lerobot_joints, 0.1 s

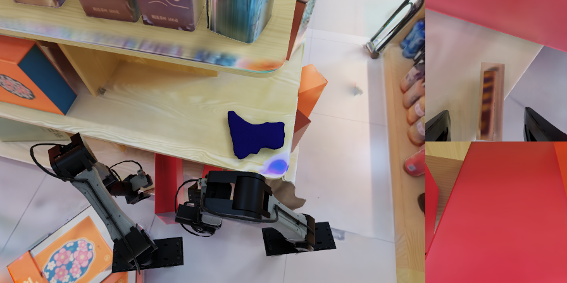R joints 74 129 44 9 58 72, 223 23 176, 85 -12 -52, -12 -99 3, 98. L joints 32 153 62 -8 33 106, 280 300 28, 17 -53 -83, -94 -33 2, 57. Camera -89 25 1103, 47 -3 -88, -10 -100 -2
{"right_j1.pos": 73.7, "right_j2.pos": 129.1, "right_j3.pos": 43.9, "right_j4.pos": 8.6, "right_j5.pos": 58.0, "right_j6.pos": 72.2, "right_grip.pos": 100, "left_j1.pos": 32.2, "left_j2.pos": 153.4, "left_j3.pos": 62.1, "left_j4.pos": -8.3, "left_j5.pos": 32.7, "left_j6.pos": 105.8, "left_grip.pos": 58}

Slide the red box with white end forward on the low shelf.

{"right_j1.pos": 73.3, "right_j2.pos": 131.0, "right_j3.pos": 45.2, "right_j4.pos": 9.1, "right_j5.pos": 61.6, "right_j6.pos": 73.6, "right_grip.pos": 100, "left_j1.pos": 31.1, "left_j2.pos": 154.9, "left_j3.pos": 62.8, "left_j4.pos": -7.6, "left_j5.pos": 32.7, "left_j6.pos": 105.6, "left_grip.pos": 57}
